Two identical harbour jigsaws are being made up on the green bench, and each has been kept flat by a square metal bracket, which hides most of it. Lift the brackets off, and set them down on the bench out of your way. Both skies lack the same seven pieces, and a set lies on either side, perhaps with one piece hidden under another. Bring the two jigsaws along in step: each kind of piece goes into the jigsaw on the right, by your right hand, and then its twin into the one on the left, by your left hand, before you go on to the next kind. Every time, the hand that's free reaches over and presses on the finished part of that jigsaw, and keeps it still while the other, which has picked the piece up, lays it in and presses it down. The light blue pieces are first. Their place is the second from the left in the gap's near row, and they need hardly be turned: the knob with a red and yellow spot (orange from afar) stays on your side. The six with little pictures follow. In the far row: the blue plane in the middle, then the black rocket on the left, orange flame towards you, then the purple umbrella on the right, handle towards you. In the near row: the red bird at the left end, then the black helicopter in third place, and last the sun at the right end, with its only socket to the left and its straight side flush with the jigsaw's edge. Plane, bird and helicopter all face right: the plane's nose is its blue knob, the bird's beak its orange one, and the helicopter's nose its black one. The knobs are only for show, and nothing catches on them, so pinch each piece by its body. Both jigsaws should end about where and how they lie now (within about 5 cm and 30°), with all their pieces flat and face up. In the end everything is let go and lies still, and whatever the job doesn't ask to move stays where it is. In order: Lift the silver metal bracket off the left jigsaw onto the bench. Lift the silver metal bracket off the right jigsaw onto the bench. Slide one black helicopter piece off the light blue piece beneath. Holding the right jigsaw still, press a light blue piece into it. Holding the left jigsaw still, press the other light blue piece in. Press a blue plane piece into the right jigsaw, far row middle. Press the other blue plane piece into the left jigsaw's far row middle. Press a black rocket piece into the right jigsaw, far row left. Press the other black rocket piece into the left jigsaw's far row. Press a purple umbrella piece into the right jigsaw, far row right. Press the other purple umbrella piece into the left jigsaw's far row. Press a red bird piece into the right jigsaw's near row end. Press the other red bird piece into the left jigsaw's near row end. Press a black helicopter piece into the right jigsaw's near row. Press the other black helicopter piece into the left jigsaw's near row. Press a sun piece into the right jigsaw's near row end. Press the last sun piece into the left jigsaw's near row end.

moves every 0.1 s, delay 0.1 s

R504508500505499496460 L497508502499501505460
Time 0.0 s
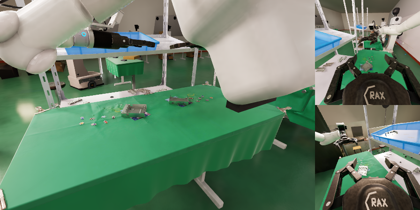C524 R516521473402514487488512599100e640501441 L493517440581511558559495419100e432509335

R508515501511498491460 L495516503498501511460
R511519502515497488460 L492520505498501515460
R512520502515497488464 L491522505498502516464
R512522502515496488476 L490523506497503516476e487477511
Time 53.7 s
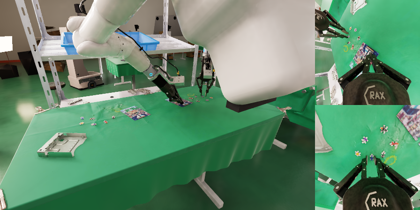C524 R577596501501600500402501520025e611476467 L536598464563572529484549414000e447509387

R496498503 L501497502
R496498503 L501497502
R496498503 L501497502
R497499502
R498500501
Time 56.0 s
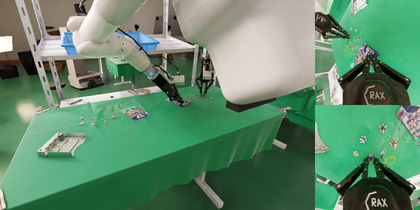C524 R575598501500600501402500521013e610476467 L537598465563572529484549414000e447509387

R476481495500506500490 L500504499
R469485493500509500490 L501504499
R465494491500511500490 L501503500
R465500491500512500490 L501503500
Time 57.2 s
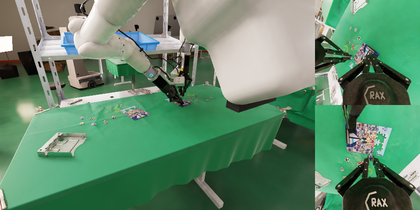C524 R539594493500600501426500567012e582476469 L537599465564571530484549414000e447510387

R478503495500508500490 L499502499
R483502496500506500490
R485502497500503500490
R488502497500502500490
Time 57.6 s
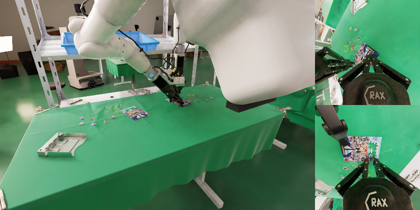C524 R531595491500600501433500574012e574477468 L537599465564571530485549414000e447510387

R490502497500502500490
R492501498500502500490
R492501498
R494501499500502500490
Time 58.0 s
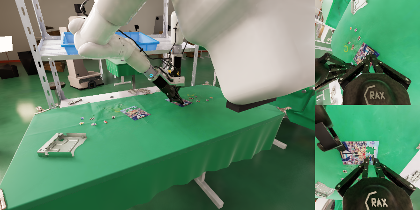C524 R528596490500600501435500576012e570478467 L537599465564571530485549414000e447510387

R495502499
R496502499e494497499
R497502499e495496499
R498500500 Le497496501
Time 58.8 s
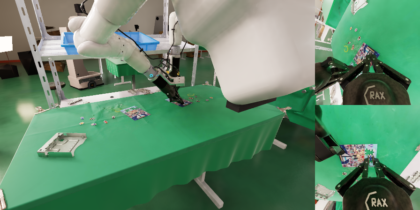C524 R525597489500600501436500577012e568477466 L537599465564571530485549414000e447509387

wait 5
R500500500500500500514
R500500500500500500506
hold
hold
R500501500500500500481
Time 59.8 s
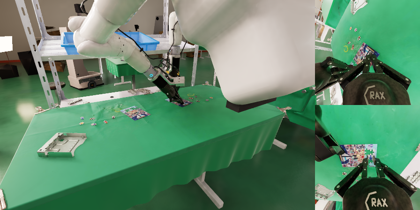C524 R525597489500600501436500577018e568477466 L537599465564571530484549414000e447509387

R500501500500500500482
R500502500500500500490
R501503499
R501503499 L500501499
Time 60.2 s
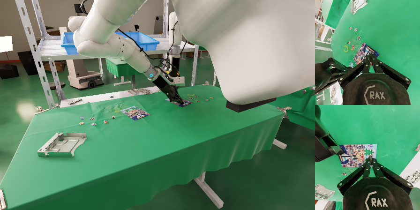C524 R525597490500600501436500577000e568477466 L537599465564571530484549414000e447509387

R501503500 L500502499
R501502501
hold
R500501501 L500501499
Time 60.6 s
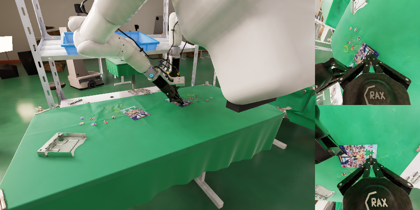C524 R525598489500600500436500577000e567478466 L537599465564571530484549414000e447509387

R500500501 L500501499
L500501499
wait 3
R500492501 L500493499
R500485501 L500486499
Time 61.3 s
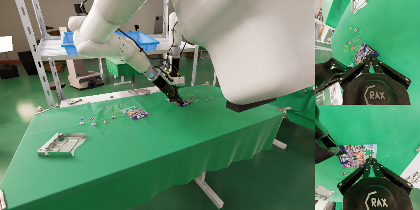C524 R525597490500600500436500577000e567477466 L537599465563571529484549414000e446508387

R496484496499499501500 L488479498501501502500
R493487489498498502500 L477473498502501503500
R493491488498498503500 L473476498502501503500
R493491489499498503500 L473477498501501503500
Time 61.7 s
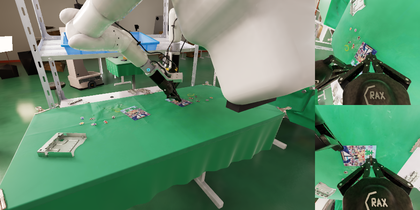C524 R524593488499600500435500576000e569474467 L531593461561574528481548414000e442502386

R493491490499498503500 L474474497501501503500
R490490489499497503500 L473470498502502503500
R494493493 L483479500
R493494490498498503500 L482483500501501502526
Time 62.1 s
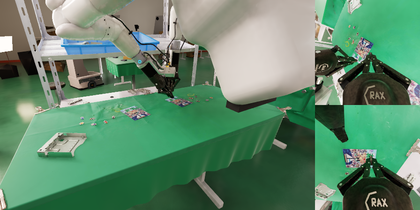C524 R521590484495600498432498574000e572473468 L520586458558577526476547415000e436495383

R491493487498498504500 L477482495501502503526
R489494485498497505500 L470485496502503505521
R488496485497496506500 L469491495502503505506
R489499485497496506500 L469496494501503505500
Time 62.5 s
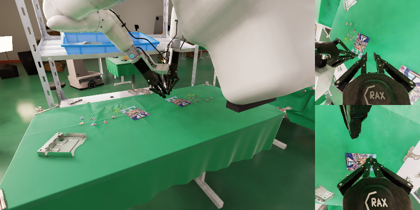C524 R517588479490599496429496571000e575473469 L509583455553581524469545416025e433490381

R490501484497496506500 L469499494501503506500
R490501483497496506500 L470499494501503506500
R490501484498496506500 L470500493501504506500
R489501483498496507500 L469500494500504505500
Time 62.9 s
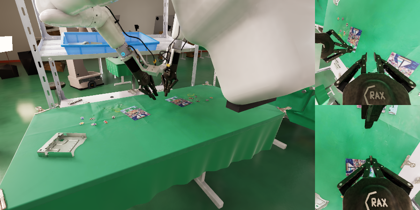C524 R513588474482598492426492567000e580475469 L495584451547586522461542418026e431486378

R489502484498496507500 L469500494500504505500
R491502485498496506500 L471500494500504505500
R490502485498496506500 L471500494501504506500
R489501485498496506500 L470500494501504506500e498499495
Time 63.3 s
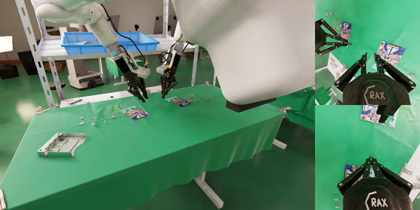C524 R508589468473596488423486562000e585478469 L482586447540590518452537420026e429483377

R490501484498496506500 L469500494501504506500e498499496
R489501483498496507500 L470501494500504505500
R490502483498496507500 L471501494500504505500
R490502484498496507500 L470501495500504505500
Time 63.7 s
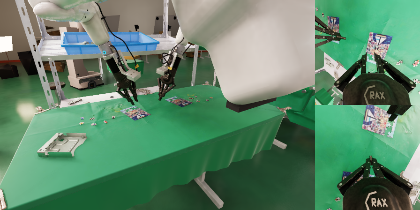C524 R503590462465592484421480558000e589482469 L468588442533593515444532424026e428482376

R489501484498496506500 L470501494500505505500
R490501484498497506500 L469501494500504506500
R489501483498497507500 L470501495500504506500
R490502484499496507500 L470501495500505505500
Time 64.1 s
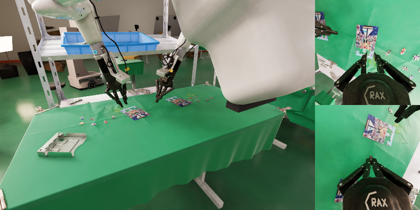C524 R499591456458589480420474554000e593486468 L454590438525596511436525427026e428481375

R490501484499496507500 L470501495500504505500
R489501484499497507500 L471502495499504505500
R490501484498497506500 L471502495499505505500
R490501484499496507500 L471502496500505505500
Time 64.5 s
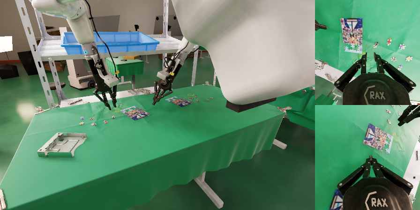C524 R495592450451584477420467550000e596492466 L441592433518598507430518431026e428479375

R489501485499497507500 L472501496500505505500
R490502484499497507500 L470502495499504506500
R489500484499497507500 L470502496499505505500
R490501484498497506500 L472502497499505505500
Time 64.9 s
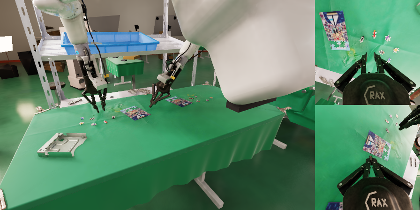C524 R490593444444579474421459546000e599497464 L427594429509599503424509436026e428478376

R490501484499497506500 L472502496499504505500e502493505
R493501490499499504500 L486501501500504503500e501493503
R494501490499499503500 L488499505501502502500
R493501492 L488500506501503502500
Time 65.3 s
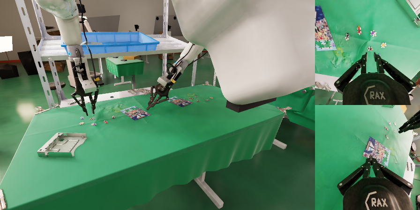C524 R487594440440574471423454543000e600501462 L416595425503600500420502440026e429477378

R494502490499499502500 L485502503501503502500
R496501493 L491501504
R497501494499500502500 L494502503501501501500
R496499496 L495502504
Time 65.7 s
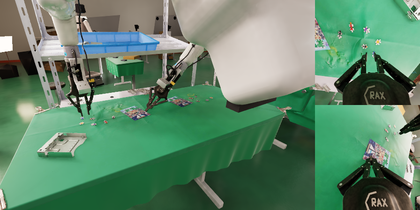C524 R485595437438573470423452543000e600504460 L410596424500600499418500442026e429477379

R498500495 L495503504
R497500496 L496503505501501500500
R498501495500499501500 L498502506
R498501495 L499502507
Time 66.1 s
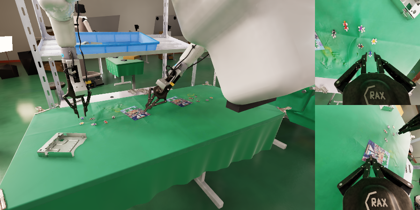C524 R484596436437572471424451543000e600505460 L407597423499600498418498443026e430478380

R498500496 L498502506501501500500
R498499497 L501501507
R499499497 L503500508
R500499497 L503500508
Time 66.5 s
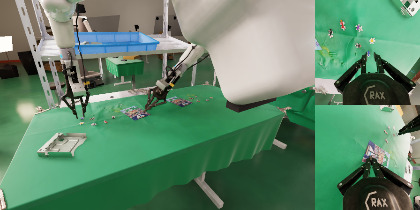C524 R483596435437572470424450542000e600505460 L405598422498600498418497443026e430478381

R500499498 L503500508
L504500508
L504499507
L504499506
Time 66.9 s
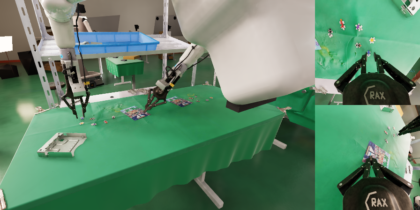C524 R483596435437571470424450542000e600505459 L405598423498600498417497444026e431478381

L502499504
L500500503
L500500502
hold
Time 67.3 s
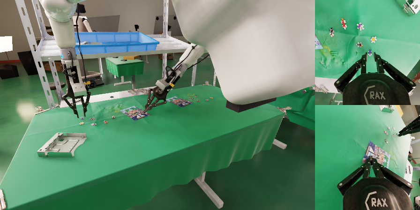C524 R483596435437571470424451542000e600505459 L406598424498600499417498444026e431478381

hold
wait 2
L501503500
L501506499
L501506499
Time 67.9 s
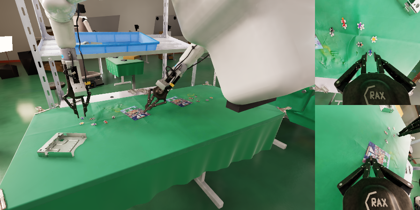C524 R483596435437571470424451542000e600505459 L406598424499600499417498444026e431479381

L500504499
L499503499500500500491
L499503500500500500491
L499501500500500500487
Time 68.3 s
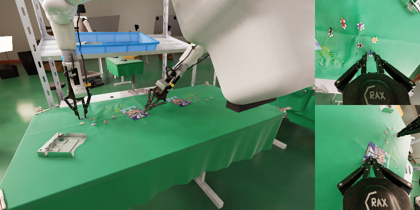C524 R483596435437571470424451542000e600505459 L406600424499600499417499444021e431480381

L499501499500500500491
L498501498499500500494
L498501497
L500501498e499499498
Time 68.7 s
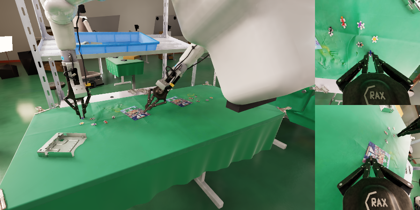C524 R483596435437571470424451542000e600505459 L406600425499600500417499444012e431480382

L501501498
L501501498
L501501498
L501501498
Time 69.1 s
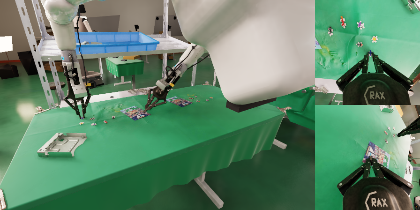C524 R483596435437571470424451542000e600505459 L406600425499600499417499444012e431479382

L501501498
L501501498
L501501498
L501501498
L501501498
L501501498
R500501500 L506492501500497500500
R500503500 L512483503500495500500
R500504500 L518479509500490500500
R499504500 L521482511500485501500
R499502500 L523490511500484501500
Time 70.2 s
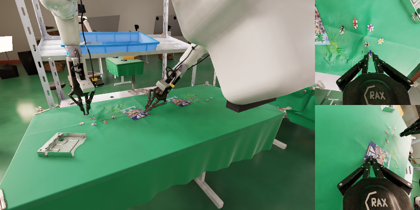C524 R484597435437572470424451542000e600506459 L413595427499600499426499433012e430476381

R499502500 L519496510500484500500
R499502500 L516499508500483500500
R499502500 L518500509500482500500
L518501510500483501500
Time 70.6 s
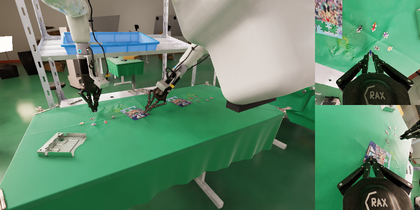C524 R483597435437571470424450542000e600506459 L421593430500600499446499416012e431475382

L517501511500483501500
L518501511500483500500
L517501510500483500500
L518502509500483500500e507495511
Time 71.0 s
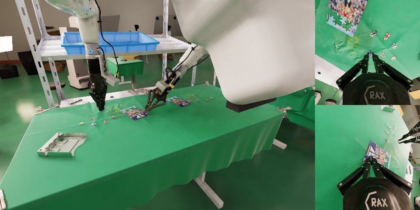C524 R483597435437571470424450542000e600506459 L429594434500600499471499404012e433475385

L519502509500483500500e507495512
L519500512500482500500
L519500512500482500500
L519501511500483501500
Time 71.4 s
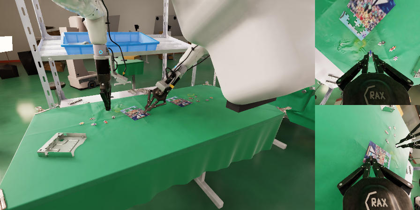C524 R483597435437571470424450542000e600506459 L437595437500600498499498400012e435474389

L519501510500483501500
L519501510500483500500
L518501510500483500500
L519502510500483500500
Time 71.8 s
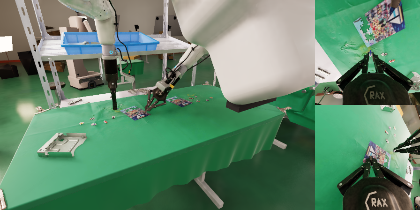C524 R483597435437571470424450542000e600506459 L445596440501600499527499404012e439474393

L519502510500483500500
L520502510500482500500
L518502510500484501500
L512502507500491501500
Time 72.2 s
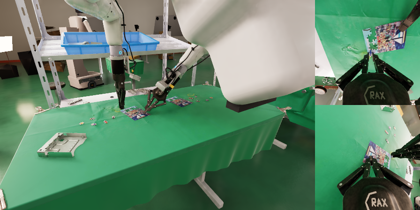C524 R483597435437571470424450542000e600506459 L453597444501600499552498415012e442475398

L510502505500495500500
L508502505500495500500
L508501505500495500500
L507501505500496501500
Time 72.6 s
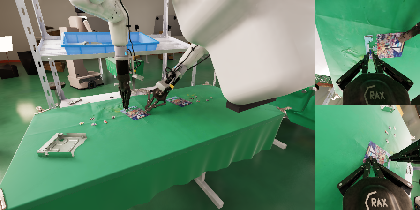C524 R483597435437571470424450542000e600506459 L458597446501600499560498420012e445475400

L506501504500496501500
L506501504500497500500
L503501502
L502501502500499500495
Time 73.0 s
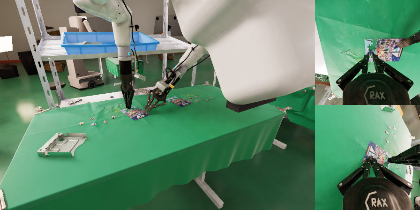C524 R483597435437571470424450542000e600506459 L461598447501600499564499423012e447475402

L502501503
L502501503e504506503
L501501501500500500504e503506502
L500501499
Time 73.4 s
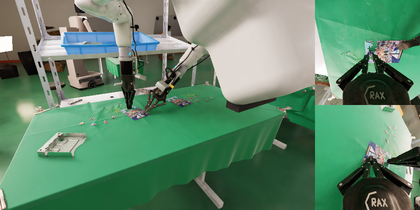C524 R483597435437571470424450542000e600506459 L462598448501600499565499424012e448476403

L499501499499500501490
L498500500
L499500501500500500504
L498499500
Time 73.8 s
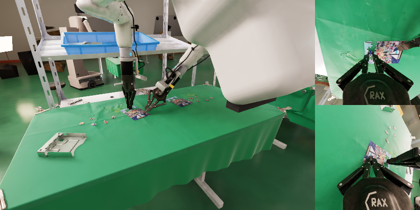C524 R483597435437571470424450542000e600506459 L462599448501600499565499424012e448477403

L498499500
L499499501500500500490
hold
L500499500500500500504
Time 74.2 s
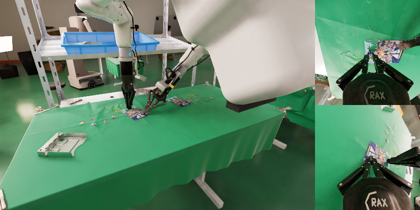C524 R483597435436571470424450542000e600506459 L462599448501600499565499424012e448477403

hold
hold
L500500500500500500490
hold
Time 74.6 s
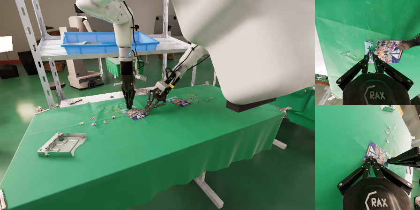C524 R483597435436571470424450542000e600506459 L462599448501600499564499424012e448477403

L500500500500500500514
L500500500500500500507
hold
L500501500
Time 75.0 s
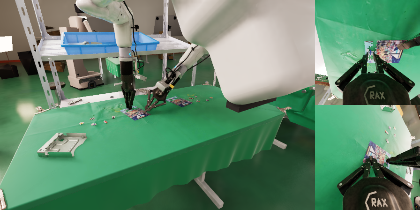C524 R483597435436571470424450542000e600506459 L462599448501600499564499424019e448477403

L500501500500500500481
L500501500500500500481
L500502500500500500490
L500503500
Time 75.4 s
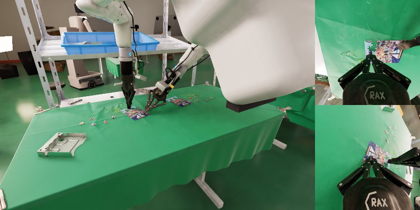C524 R483597435436571470424450542000e600506459 L462599448501600499565499424000e448477403

L500504500
R501502500 L500503500
L499502501
L499502501
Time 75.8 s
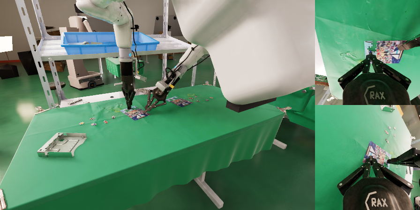C524 R483597435436571470424450542000e600506459 L462599448501600499565498424000e448478403

R501501500 L499501501
L499500501
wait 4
R501493500 L499493501
R501486500 L499485501
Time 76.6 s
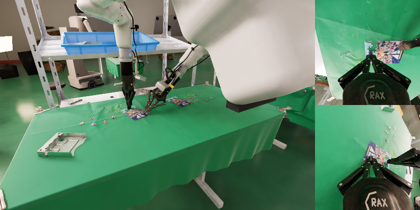C524 R483597435437571470424451543000e600506459 L462599448501600499565498424000e448477403

R511479507502496500500 L510480502501503498500
R520476514504493499500 L521481504502506496500
R521479516504494498500 L521484503502506496500
R520479515505493499530 L521486504502506495500
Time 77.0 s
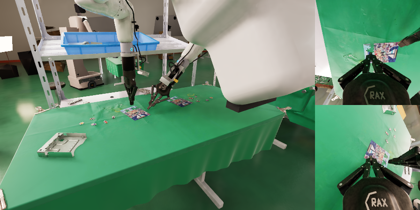C524 R489591438440574469421451536000e602500462 L467593449504600501560498420000e447474402

R525480515506491498530 L524487504503508494500
R517485512504494499523 L518491502502505496500
R517491513506493499506 L519495503503506496500
R525497514509490497500 L525497505505510494500
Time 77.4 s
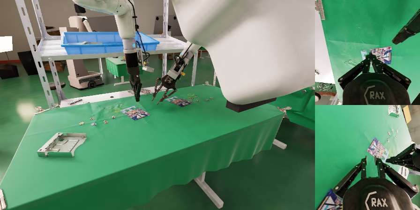C524 R498586442446577468416451524028e605493464 L474589451510599503552497415000e446473401

R528498519511489497500 L530500506506512492500
R528501518511488497500 L528504504505511492500
R529503518511487496500 L529505503506510492500
R529502518511487496500 L530504503506511492500
